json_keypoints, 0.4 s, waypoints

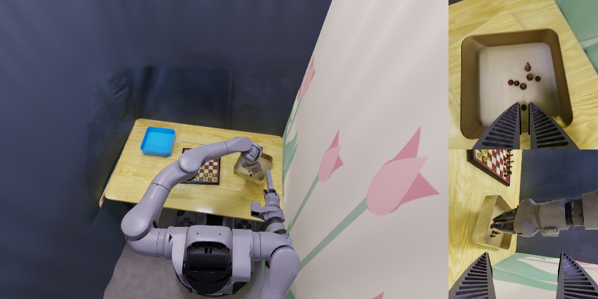R 369 -254 213, 94 2 -34, 34 2 94, 119. L 513 -207 53, 23 -13 -96, -50 -87 0, 14. Camera -187 -29 1333, 55 -1 -83, 2 -100 3
{"right": {"points": [256.0, -256.1, 254.1, 345.4, -255.5, 148.1, 392.4, -252.9, 278.7]}, "left": {"points": [486.0, -190.8, 168.7, 504.8, -221.3, 52.9, 521.9, -191.7, 53.0]}}

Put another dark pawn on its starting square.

{"left": {"points": [485.3, -190.3, 143.2, 503.7, -220.2, 27.2, 520.8, -190.9, 27.3]}}
